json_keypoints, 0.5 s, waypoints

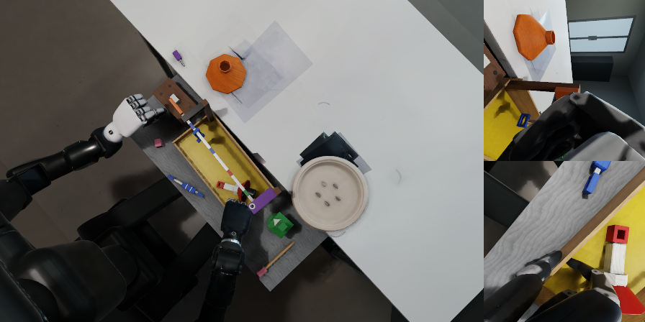R 384 -64 -34, -3 20 -98, 67 73 13, 4, tips -7 93 176, -14 121 186, -23 87 125, -40 84 125, -57 84 116. L 420 240 145, 91 -35 -22, 20 -10 97, 0, tips 21 106 166, 22 136 171, 26 104 118, 46 107 114, 62 108 107. Camera 437 -63 1102, 6 8 -100, 80 -61 0
{"right": {"points": [386.8, -88.2, 83.8, 375.4, -72.9, -35.3, 391.8, -55.1, -32.1], "thumb": [-6.8, 92.6, 176.3], "index": [-14.2, 121.2, 185.7], "middle": [-22.6, 86.9, 125.2], "ring": [-39.7, 83.9, 125.0], "little": [-57.3, 83.7, 116.4]}, "left": {"points": [311.0, 281.7, 172.1, 422.3, 238.9, 155.1, 418.3, 241.0, 135.6], "thumb": [21.3, 106.1, 166.5], "index": [22.3, 136.2, 171.0], "middle": [25.8, 104.4, 118.1], "ring": [46.3, 106.8, 113.8], "little": [61.7, 108.2, 107.3]}}

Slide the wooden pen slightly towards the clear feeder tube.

{"right": {"points": [395.8, -102.3, 84.3, 387.4, -88.2, -35.0, 401.1, -73.8, -32.5], "thumb": [-7.3, 92.6, 176.2], "index": [-14.2, 121.1, 185.7]}, "left": {"points": [311.1, 281.7, 172.1, 422.3, 238.9, 155.1, 418.3, 240.9, 135.6], "thumb": [21.3, 105.5, 166.7], "index": [22.3, 135.9, 170.9]}}
